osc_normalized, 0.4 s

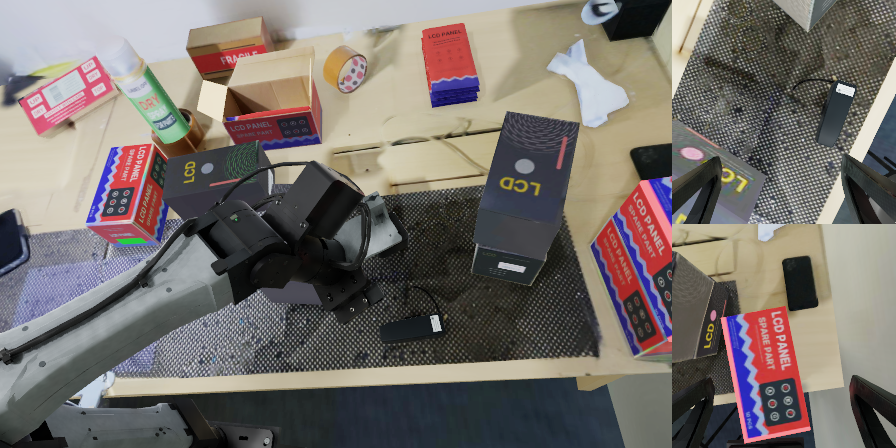R 279 -363 307, 45 -1 -89, -2 -100 1, 98. L 241 79 147, 27 -32 -91, -85 -53 -6, 88. Camera 11 -10 705, 47 20 -86, 9 -98 -18

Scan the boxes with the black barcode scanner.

[0.000, 0.000, 0.000, 0.000, 0.000, 0.000, -1.00, -0.128, -0.230, -0.145, 0.048, 0.054, -0.212, -0.77]
